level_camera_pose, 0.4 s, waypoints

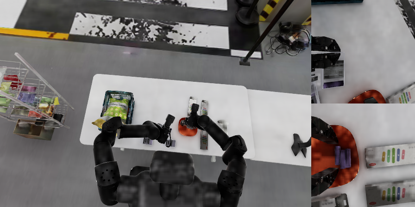R 261 1436 395, 4 99 12, 96 0 -29, 59. L 49 1378 375, -4 88 48, 88 26 -39, 2. Camera 1457, 1 93 37, 100 -1 0
R565859349504599512596500471059 L512845344496588548588526461002

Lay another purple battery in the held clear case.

R565861349504599512596500471044 L512845344496588548588526461000
